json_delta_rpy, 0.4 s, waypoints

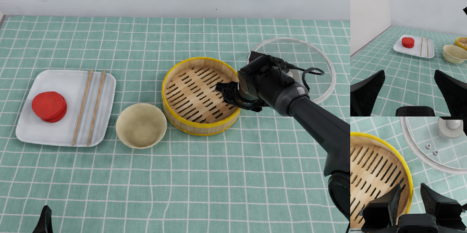R 481 -137 60, 36 -12 -93, -32 -95 -1, 40. L 167 330 120, 92 14 -37, 18 -98 9, 100. Camera 86 29 683, 48 1 -88, 2 -100 0

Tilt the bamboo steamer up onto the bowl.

{"right": {"position": {"x": -1.7, "y": 0.9, "z": -12.5}, "rotation": {"roll": 0.1, "pitch": 0.2, "yaw": -0.4}}, "left": {"position": {"x": 0.0, "y": 0.0, "z": 0.1}}}
